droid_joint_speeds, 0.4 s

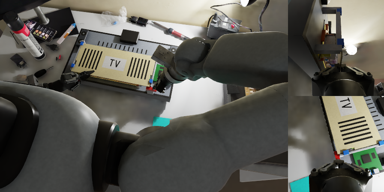R joints 54 34 -125 124 68 -28 -10, 325 -183 110, 11 33 -94, 95 -31 0, 0. L joints 92 -49 -9 -97 -104 22 34, 357 70 106, 61 -80 0, 0 0 100, 3. Camera -36 -206 865, 39 7 -92, 17 -99 0

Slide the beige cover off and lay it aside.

[0.00, 0.00, 0.00, 0.00, 0.00, 0.00, 0.00, 1.00, 0.05, 0.05, 0.04, -0.03, -0.01, -0.06, 0.04, 1.00]
